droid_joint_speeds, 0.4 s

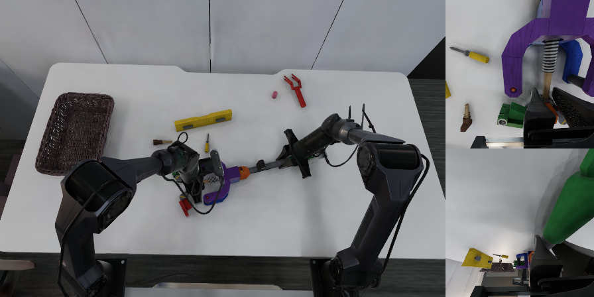R joints -2 124 -68 36 53 46, 337 -208 22, -12 51 -85, -96 -27 -2, 21. L joints -39 116 -61 -4 36 39, 263 74 32, 1 -8 -100, -97 -25 1, 34. Camera -9 15 903, 41 -3 -91, -1 -100 3

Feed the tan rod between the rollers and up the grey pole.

[0.00, 0.00, 0.00, 0.00, 0.00, 0.00, 1.00, -0.04, 0.02, 0.00, 0.13, 0.04, -0.14, 1.00]
